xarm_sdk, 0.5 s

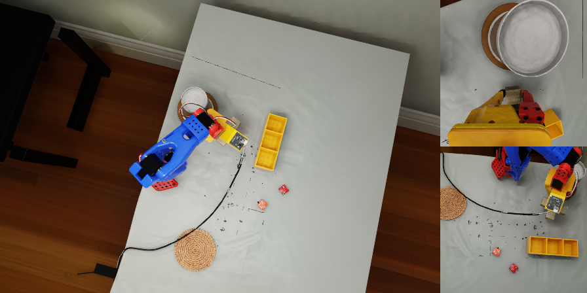R 88 145 61, 9 16 -98, 35 92 18, 25. Camera 136 -7 800, -4 13 -99, 97 26 0
arm.set_servo_cartesian([88.1, 145.0, 60.5, 169.6, 1.8, 158.6])
arm.set_gripper_position(183)

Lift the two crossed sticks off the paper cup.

arm.set_servo_cartesian([88.0, 138.0, 16.8, 170.8, 1.5, 158.1])
arm.set_gripper_position(0)
